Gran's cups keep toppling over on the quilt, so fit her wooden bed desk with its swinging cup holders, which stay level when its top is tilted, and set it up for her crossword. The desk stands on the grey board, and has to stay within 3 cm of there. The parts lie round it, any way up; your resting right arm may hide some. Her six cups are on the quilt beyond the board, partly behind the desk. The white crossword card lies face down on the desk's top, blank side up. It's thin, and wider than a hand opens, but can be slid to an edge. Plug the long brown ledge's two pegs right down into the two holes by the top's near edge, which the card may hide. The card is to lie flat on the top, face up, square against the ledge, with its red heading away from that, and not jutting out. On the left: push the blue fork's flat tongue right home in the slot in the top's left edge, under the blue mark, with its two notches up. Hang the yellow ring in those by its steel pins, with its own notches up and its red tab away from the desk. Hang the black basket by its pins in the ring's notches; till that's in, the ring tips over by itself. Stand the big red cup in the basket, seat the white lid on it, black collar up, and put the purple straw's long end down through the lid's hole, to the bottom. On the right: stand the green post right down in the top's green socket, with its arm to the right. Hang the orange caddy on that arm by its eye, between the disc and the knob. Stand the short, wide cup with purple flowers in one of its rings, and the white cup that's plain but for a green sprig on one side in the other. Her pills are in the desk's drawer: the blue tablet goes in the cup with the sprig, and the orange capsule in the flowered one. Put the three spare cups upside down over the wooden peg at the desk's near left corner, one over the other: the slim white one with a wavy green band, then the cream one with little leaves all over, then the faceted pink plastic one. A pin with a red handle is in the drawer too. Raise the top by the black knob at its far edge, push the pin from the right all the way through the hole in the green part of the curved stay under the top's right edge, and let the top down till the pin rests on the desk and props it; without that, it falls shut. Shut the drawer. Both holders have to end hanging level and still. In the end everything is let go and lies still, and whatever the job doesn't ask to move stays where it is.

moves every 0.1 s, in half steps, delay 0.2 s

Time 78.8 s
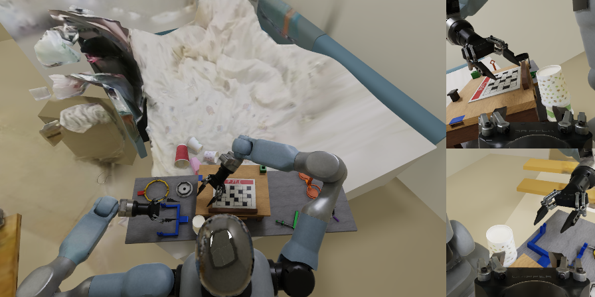C556 R476759355440558445434502575069e588677348 L449768355594535503491532406075e363715268

L463508583519508533511
L462514600522510541500
L469514612522512544500
L477520616521512546500
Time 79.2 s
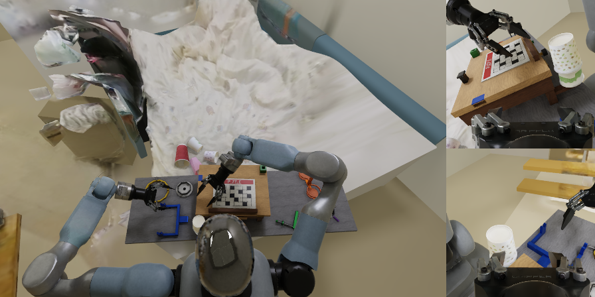C556 R476759355440558445434502575069e588677348 L441772371581558503475540412087e364715283

L489528617522514544500e524508608
L496534615521514543500e533508604
L510542608519512539500
L517548604519512539500
